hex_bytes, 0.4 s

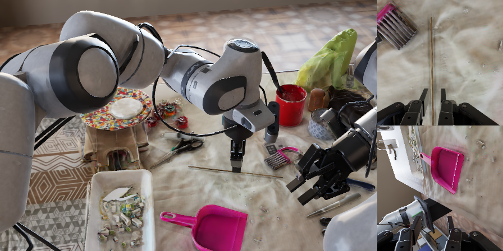R 228 730 673, -77 54 -32, 59 80 -7, 42. L 125 854 883, 3 100 -1, -17 -1 -99, 22. Camera 887, 0 63 77, 100 0 0

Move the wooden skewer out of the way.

8037FA7FC80080080086B8017FC7F57FB7FC806C04
